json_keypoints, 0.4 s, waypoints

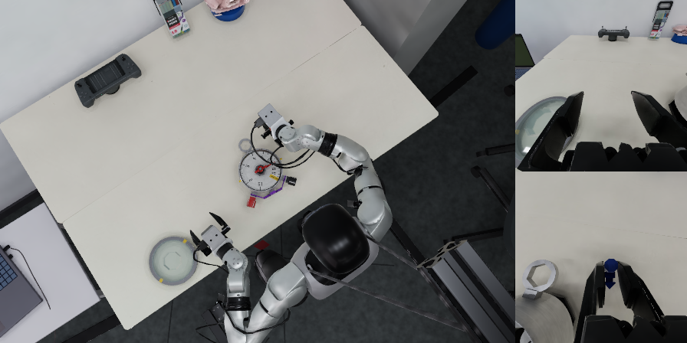R 423 -93 77, 69 6 -72, 13 -99 4, 16. L 262 240 118, 92 13 -36, 14 -99 0, 68. Camera 76 163 1440, 17 -10 -98, -56 -83 -1
{"right": {"points": [339.4, -100.0, 163.2, 420.3, -75.0, 76.3, 425.1, -110.4, 77.9]}, "left": {"points": [151.3, 224.6, 161.8, 268.1, 196.0, 118.4, 256.1, 283.5, 118.2]}}

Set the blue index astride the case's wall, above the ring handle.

{"right": {"points": [314.4, -29.7, 214.7, 398.9, -21.9, 129.2, 398.8, -42.7, 129.8]}, "left": {"points": [147.6, 221.0, 142.9, 269.2, 223.6, 103.2, 234.5, 305.4, 101.5]}}
